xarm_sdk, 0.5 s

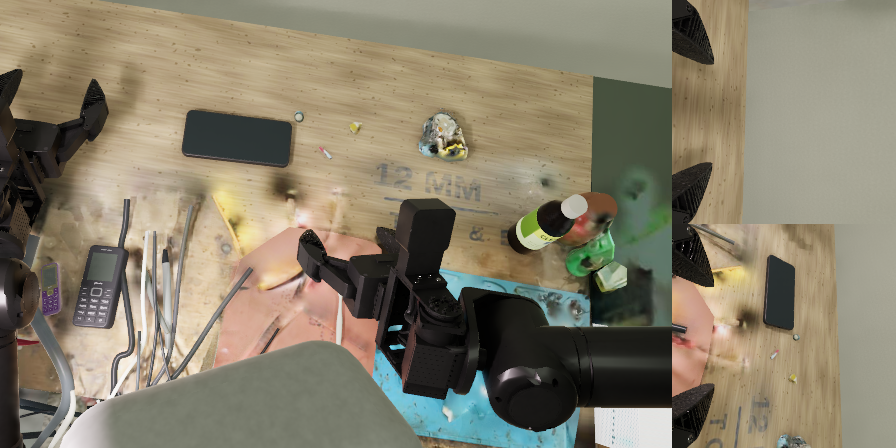R 355 -140 128, 68 18 -71, 8 -98 -17, 92. L 591 239 89, 95 -12 -28, -12 -99 2, 92. Camera 149 0 850, 28 -17 -95, -5 -98 17
right.set_servo_cartesian([354.9, -140.5, 128.2, -166.5, -43.2, -4.6])
right.set_gripper_position(850)
left.set_servo_cartesian([591.2, 238.9, 89.1, 175.1, -73.9, -2.1])
left.set_gripper_position(850)

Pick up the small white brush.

right.set_servo_cartesian([253.2, -145.8, 52.9, -177.6, -21.2, -5.4])
